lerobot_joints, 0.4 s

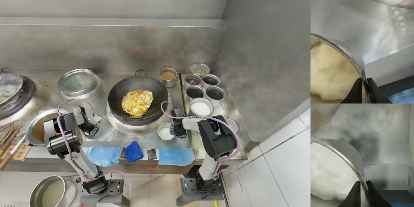R joints 19 100 49 -22 2 24, 319 -157 75, 28 6 -96, -8 -99 -8, 6. L joints 24 106 57 -26 8 49, 339 386 76, 28 -3 -96, -42 -90 -10, 5. Camera -128 -9 917, 64 -2 -77, -2 -100 1
{"right_j1.pos": 18.8, "right_j2.pos": 100.3, "right_j3.pos": 48.6, "right_j4.pos": -22.0, "right_j5.pos": 1.9, "right_j6.pos": 23.8, "right_grip.pos": 6, "left_j1.pos": 24.2, "left_j2.pos": 106.4, "left_j3.pos": 57.0, "left_j4.pos": -26.0, "left_j5.pos": 8.2, "left_j6.pos": 48.9, "left_grip.pos": 6}

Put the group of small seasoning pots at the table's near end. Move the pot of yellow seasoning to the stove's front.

{"right_j1.pos": 18.8, "right_j2.pos": 100.4, "right_j3.pos": 48.4, "right_j4.pos": -21.4, "right_j5.pos": 1.4, "right_j6.pos": 24.0, "right_grip.pos": 0, "left_j1.pos": 24.2, "left_j2.pos": 106.7, "left_j3.pos": 56.7, "left_j4.pos": -25.4, "left_j5.pos": 8.1, "left_j6.pos": 49.3, "left_grip.pos": 0}
